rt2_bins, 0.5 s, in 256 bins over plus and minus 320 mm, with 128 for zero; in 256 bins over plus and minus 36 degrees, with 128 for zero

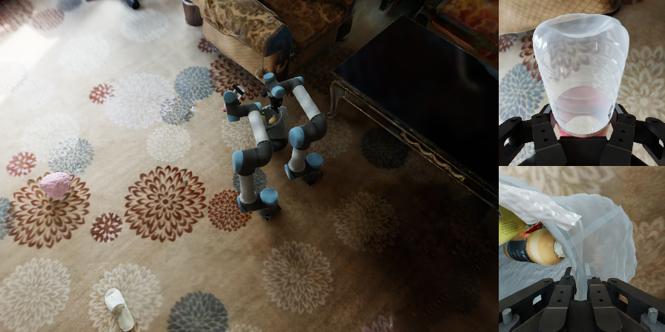R 431 -248 301, -34 -4 -94, 12 -99 0, 7. L 671 -43 377, 42 -43 -80, -91 -20 -37, 57. Camera -600 867 2345, 36 -29 -89, -64 -77 0

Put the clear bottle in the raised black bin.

0 128 128 128 128 128 128 255 82 110 153 63 184 164 203
